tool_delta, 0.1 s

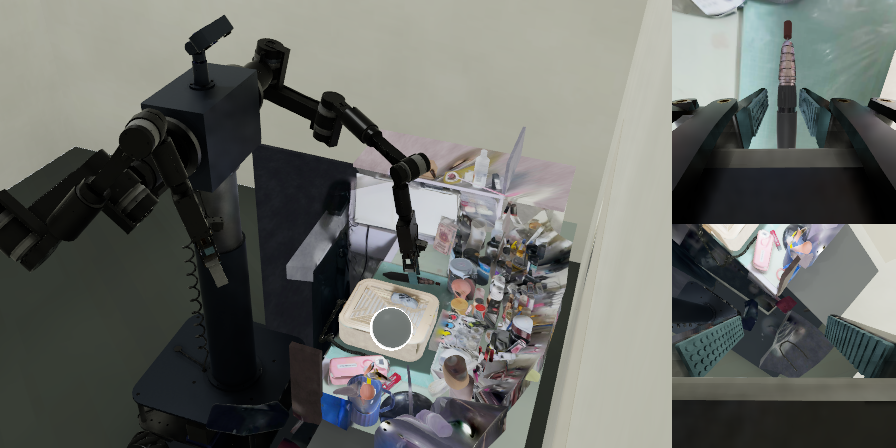R -243 893 1119, 29 95 -9, 29 -18 -94, 84. L 237 1296 1618, 19 98 -6, -25 -1 -97, 37. Camera 1321, 0 56 83, 100 0 0

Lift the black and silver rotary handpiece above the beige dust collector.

R500500500 L499500503500500501501
